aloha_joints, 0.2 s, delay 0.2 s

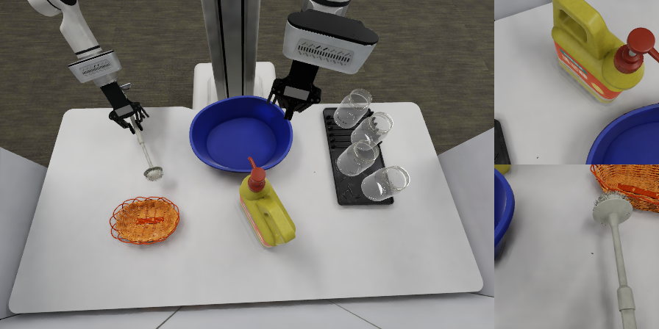R joints -17 98 -107 -88 57 35 -40, 291 -289 51, 52 25 -82, 43 -90 0, 16. L joints -59 -108 91 90 -36 -112 -25, 391 115 260, 22 -8 -97, -30 -95 1, 0. Camera 648 13 650, -36 3 -93, 4 100 2
[-1.036, -1.884, 1.580, 1.563, -0.631, -1.963, -0.440, 0.00, -0.295, 1.706, -1.868, -1.530, 0.999, 0.615, -0.693, 0.26]

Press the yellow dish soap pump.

[-1.107, -1.842, 1.616, 1.574, -0.708, -1.982, -0.511, 0.00, -0.325, 1.674, -1.836, -1.649, 0.952, 0.688, -0.613, 0.00]
